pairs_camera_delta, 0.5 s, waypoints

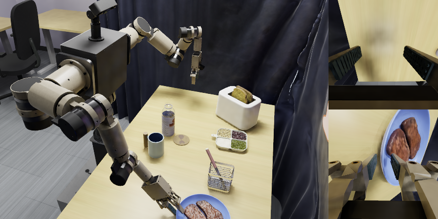R 54 405 1062, 58 74 33, 77 -38 -51, 27. L 192 -178 1665, -1 84 54, -32 51 -80, 76. Camera 968, 0 -83 -56

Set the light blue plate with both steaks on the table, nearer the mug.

R: position x=+3 y=+5 z=+2 rotation rx=+0.1 ry=+0.0 rz=+0.0 grip=-27
